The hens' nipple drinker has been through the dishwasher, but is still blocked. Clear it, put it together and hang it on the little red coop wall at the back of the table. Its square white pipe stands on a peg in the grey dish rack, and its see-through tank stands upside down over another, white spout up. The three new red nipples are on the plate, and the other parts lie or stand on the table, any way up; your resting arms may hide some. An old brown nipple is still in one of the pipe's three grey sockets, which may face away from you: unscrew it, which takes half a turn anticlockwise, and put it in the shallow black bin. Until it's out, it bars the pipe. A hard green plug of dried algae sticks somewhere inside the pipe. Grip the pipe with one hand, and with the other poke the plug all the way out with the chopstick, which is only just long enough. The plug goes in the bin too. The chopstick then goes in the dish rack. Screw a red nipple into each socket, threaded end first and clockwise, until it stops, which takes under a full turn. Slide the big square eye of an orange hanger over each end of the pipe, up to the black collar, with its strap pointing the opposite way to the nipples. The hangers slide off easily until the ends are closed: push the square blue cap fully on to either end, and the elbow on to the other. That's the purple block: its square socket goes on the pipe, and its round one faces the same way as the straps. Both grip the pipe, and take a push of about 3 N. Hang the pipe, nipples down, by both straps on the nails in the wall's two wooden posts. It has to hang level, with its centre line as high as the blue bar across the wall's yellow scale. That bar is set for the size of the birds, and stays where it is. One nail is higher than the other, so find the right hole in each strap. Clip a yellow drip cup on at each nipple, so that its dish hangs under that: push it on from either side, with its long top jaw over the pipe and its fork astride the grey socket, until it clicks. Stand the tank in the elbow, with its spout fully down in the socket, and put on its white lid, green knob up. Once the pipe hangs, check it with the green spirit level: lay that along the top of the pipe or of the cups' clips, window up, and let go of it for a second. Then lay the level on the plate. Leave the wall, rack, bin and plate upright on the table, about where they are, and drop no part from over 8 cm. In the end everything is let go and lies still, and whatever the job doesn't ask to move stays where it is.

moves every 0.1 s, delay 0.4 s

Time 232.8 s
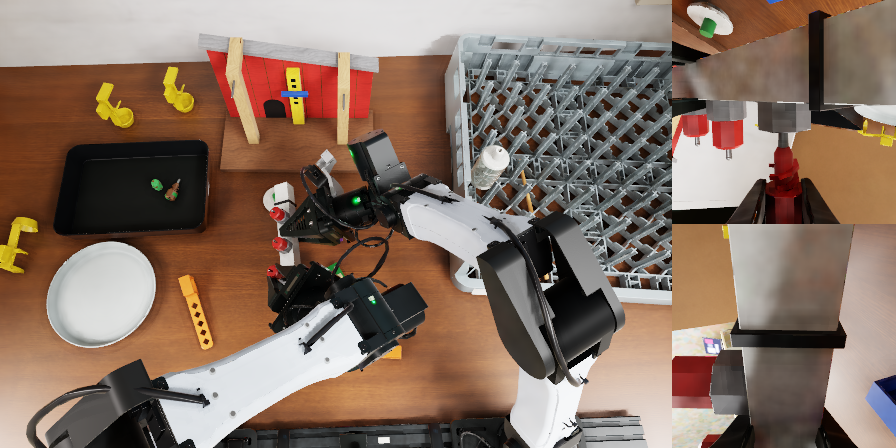C569 R479674309411539477538592511024 L479663292439553559447529420017

L502505500
L503507500
L503509500
L503507500
L502507500
L503507501
L502505500
L501503500
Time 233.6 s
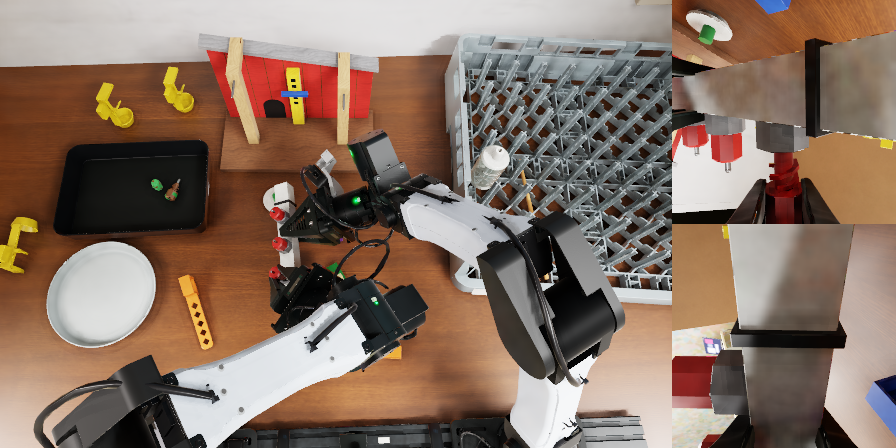C569 R479674309411539477538592511024 L479665292439552559447529420017

hold
hold
L501501500500500499524
L501501500500500499524
L500500500500500500516
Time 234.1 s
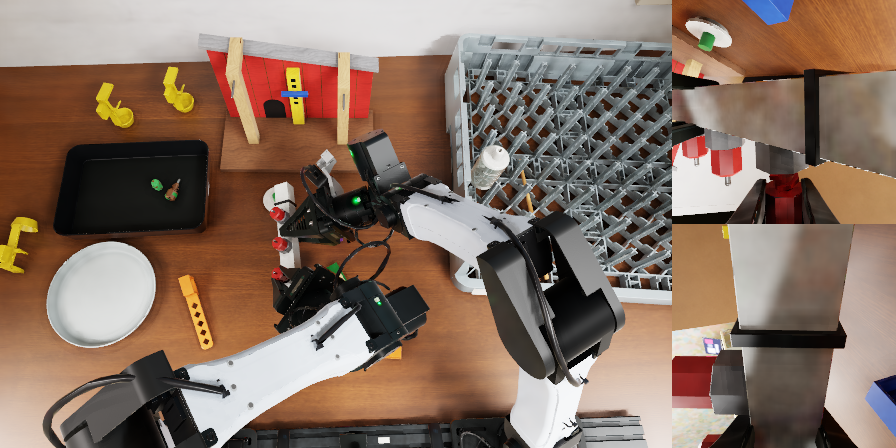C569 R479674309411540477538592511024 L480666293439552559447529420017

L500500499
hold
hold
L499500501499500498500
L498500501497500496500
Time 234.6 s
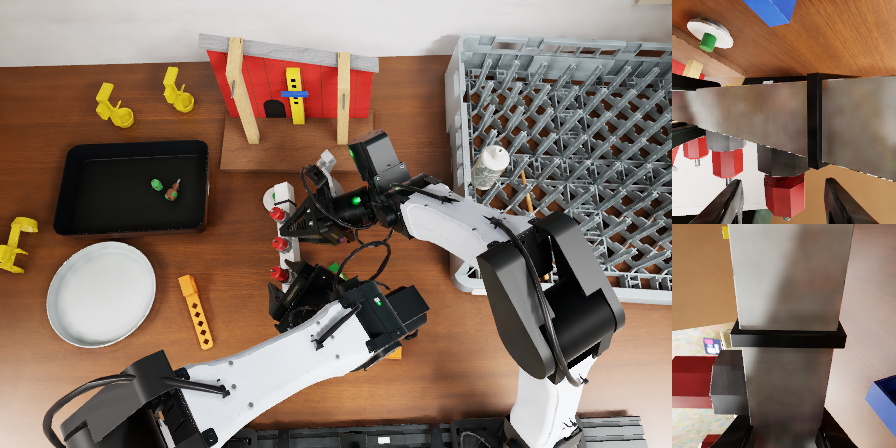C569 R479674309411540477538592511024 L480667293439553560447529420040

L497499501493502492500
L497498499490504488500
L496495499487506484500
L496496498484508482500
L497499497481510482500
L498500495480511482500
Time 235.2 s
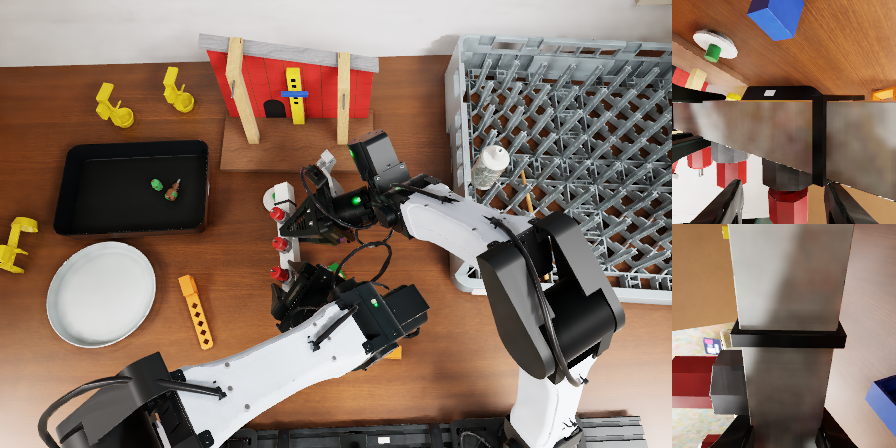C569 R479674309411540477538592511024 L481668293445558559448532421040

L501502494480513481500
L503502494481513479500
L505501494481514478500
L507499493482514477500
L509499493482514476500
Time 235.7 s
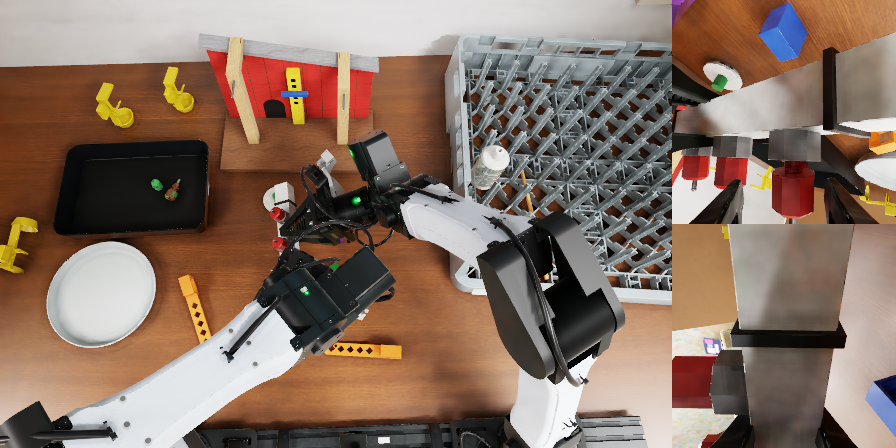C569 R479674309411540477538592511024 L479666294465579551451531419040

L510497493483514475500
L512495494484515474500
L513491495485515473500
L514488495486515472500
L516486497487514472500
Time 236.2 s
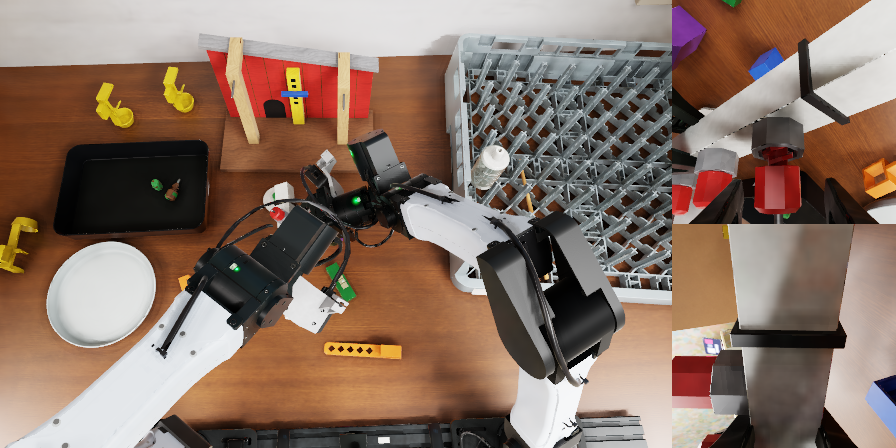C569 R479674309411540477538592511024 L477668294490594533451525417040

L517487499489513475500
L516487500491512477500
L514486501489488480500
L512486502484464483500
L510486502479445486500
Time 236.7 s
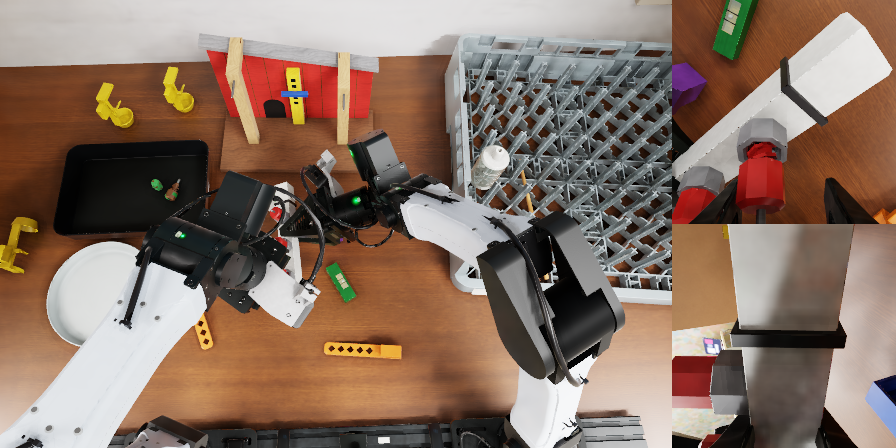C569 R479674309411540477538592511024 L478669292518597514449521417040

L507487503475434488500
L506488503473429489500
L505488504471427489500
L505488503471425489500
L504488504471425489500
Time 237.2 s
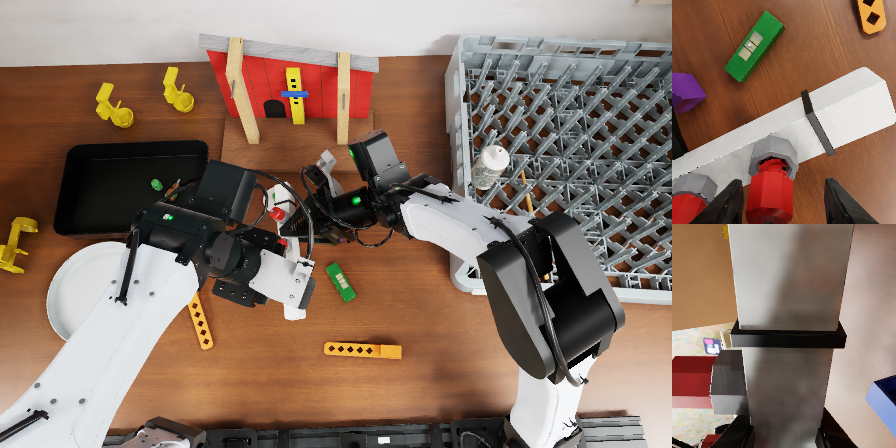C569 R479674309411540477538592511024 L479669292530595505487509401040

L504488504471424490500
L504488503471424490500
L503488504471424490500
L503489503471425490500
L503489503471425490500
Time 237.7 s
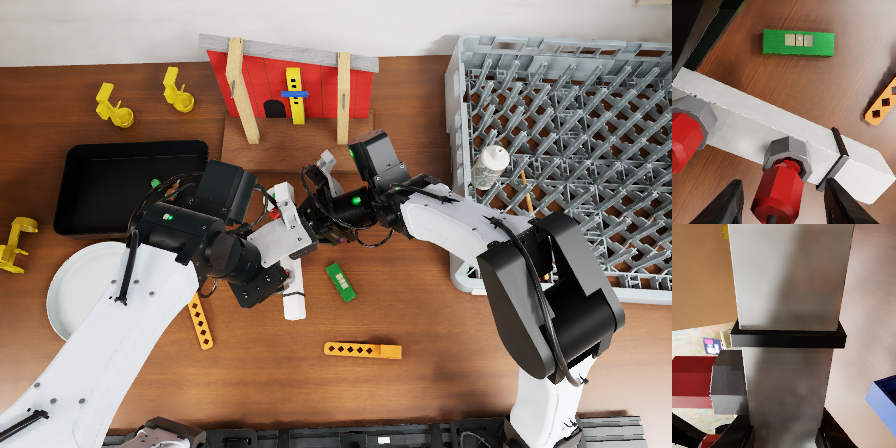C569 R479674309411540477538592511024 L478669292534594501568476431040

L503489503470425490500
L503489503470424491500
L503489504470424491500
L503489504471424491500
L503489504471425491500
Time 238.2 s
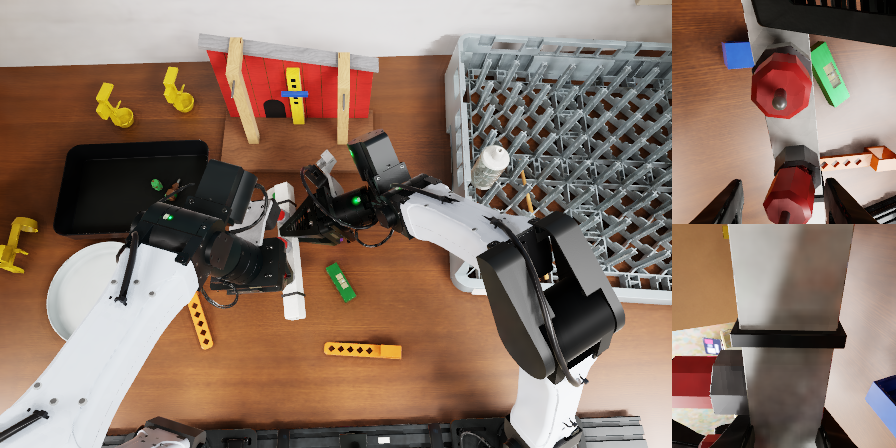C569 R479674309411540477538592511024 L477670291539592502590462521040

L503489504471425491500
L502489504471425491500
L502489504479445493500
L502489504487466494500
L503489505495483495500
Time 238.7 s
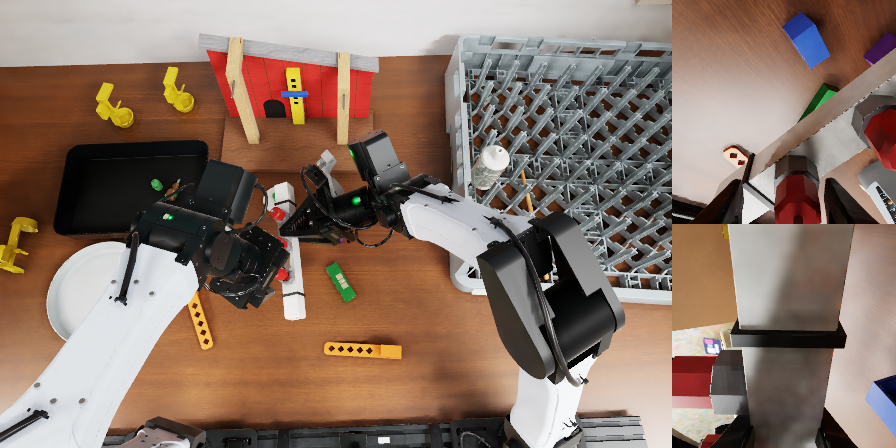C569 R479674309411540477538592511024 L477670289541591506531480593040

L503489505498491496500
L503489505500495496500
L503489505501497496500
L502491503501499497500
L501494501
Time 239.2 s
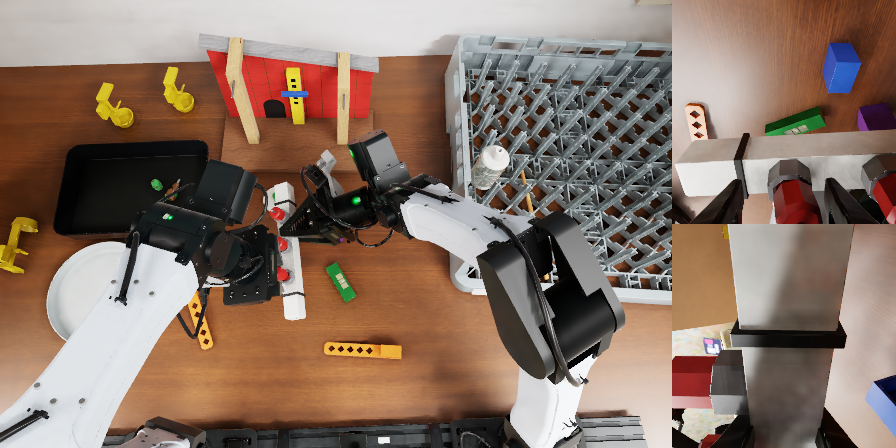C569 R479674309411540477538592511024 L478669288540591508486497599040

L500496501
L500497500
hold
hold
hold
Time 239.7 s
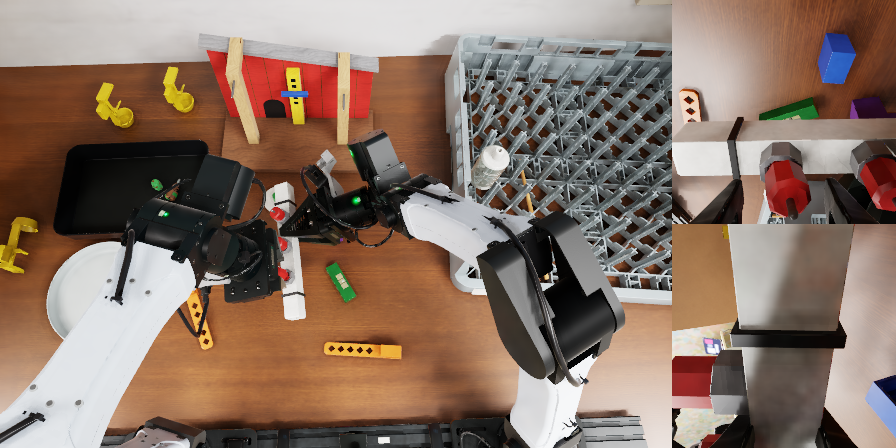C569 R479674309411540477538592511024 L479667289542590509483498599040

L500499500501500500468
L500499500501500500468
L500499500501500500486
L500499500501500500491
L500499500500500500491
L500499500500500500491
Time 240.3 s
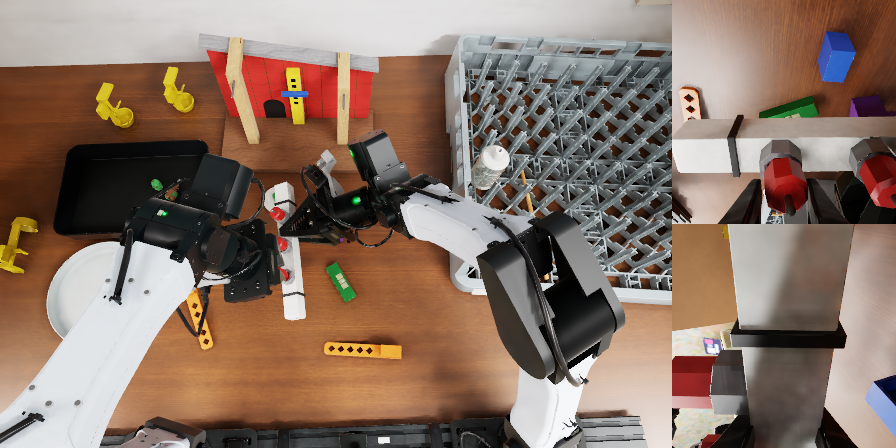C569 R479674309411540477538592510024 L479667289543590509483498599018

L501501501
L502503501
L501504500509521501490
L501504499517542503490
L501505499524559505490
L501505499528567506490
L501505499531572506490
L501506499532575506490
